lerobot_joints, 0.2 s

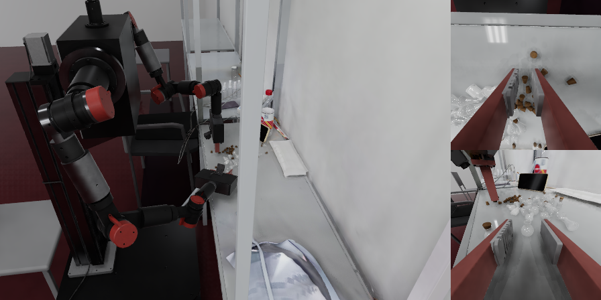R joints 106 -81 -126 -60 111 33 -105, 382 -17 28, 45 85 -27, 88 -47 0, 34. L joints -110 -98 145 -90 -13 107 122, 368 151 29, 0 0 -100, 0 100 0, 15. Camera 218 -1068 844, 13 82 -56, 99 -15 0
{"right_j1.pos": 106.3, "right_j2.pos": -81.3, "right_j3.pos": -126.5, "right_j4.pos": -59.6, "right_j5.pos": 111.2, "right_j6.pos": 33.2, "right_j7.pos": -104.9, "right_grip.pos": 48, "left_j1.pos": -110.3, "left_j2.pos": -97.5, "left_j3.pos": 144.7, "left_j4.pos": -90.0, "left_j5.pos": -12.9, "left_j6.pos": 107.5, "left_j7.pos": 122.1, "left_grip.pos": 21}

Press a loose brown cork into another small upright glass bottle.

{"right_j1.pos": 106.4, "right_j2.pos": -81.7, "right_j3.pos": -126.2, "right_j4.pos": -59.0, "right_j5.pos": 111.7, "right_j6.pos": 33.4, "right_j7.pos": -105.6, "right_grip.pos": 49, "left_j1.pos": -110.2, "left_j2.pos": -97.4, "left_j3.pos": 144.7, "left_j4.pos": -90.0, "left_j5.pos": -12.7, "left_j6.pos": 107.2, "left_j7.pos": 122.0, "left_grip.pos": 21}
